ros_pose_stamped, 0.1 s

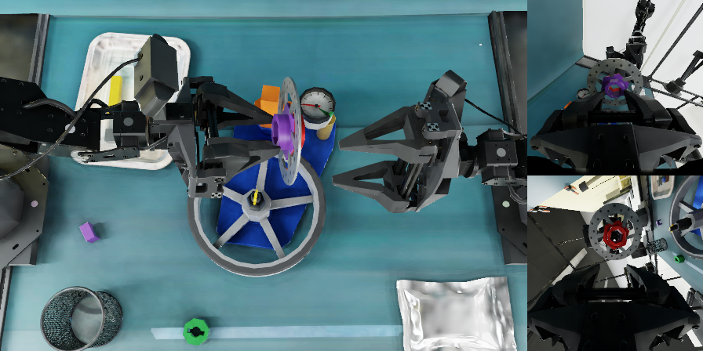R -2 -86 276, -1 100 3, -35 2 -93, 59. L 42 3 256, 9 -98 -18, -95 -14 29, 42. Camera -163 5 775, 28 1 -96, 0 -100 -1
right_pose: {position: {x: -0.0019, y: -0.0857, z: 0.2756}, orientation: {x: -0.686, y: 0.123, z: 0.132, w: 0.705}}
right_gripper: {position: 0.0592}
left_pose: {position: {x: 0.0423, y: 0.0027, z: 0.2563}, orientation: {x: 0.640, y: -0.426, z: 0.401, w: 0.497}}
left_gripper: {position: 0.0419}

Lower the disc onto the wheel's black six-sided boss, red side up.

right_pose: {position: {x: -0.0027, y: -0.0807, z: 0.2638}, orientation: {x: -0.694, y: 0.120, z: 0.128, w: 0.698}}
right_gripper: {position: 0.0603}
left_pose: {position: {x: -0.0023, y: 0.0028, z: 0.2656}, orientation: {x: 0.577, y: -0.405, z: 0.404, w: 0.583}}
left_gripper: {position: 0.0000}
